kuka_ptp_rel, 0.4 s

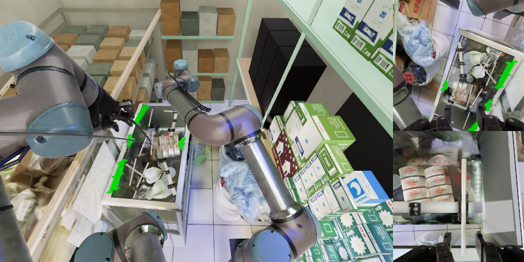R joints -62 -152 -35 -82 90 124, 827 31 52, 0 0 -100, 100 -9 0, 36. L joints -61 -47 -99 -108 73 11, 279 172 483, 37 -13 -92, -24 94 -24, 36. Camera -110 -31 894, 66 -2 -75, -2 -100 1

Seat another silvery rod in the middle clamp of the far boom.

R: PTP_REL {A1 0.19, A2 -0.32, A3 0.64, A4 -0.65, A5 0.15, A6 -0.70}
R: GRIP(35.7)
L: GRIP(36.1)
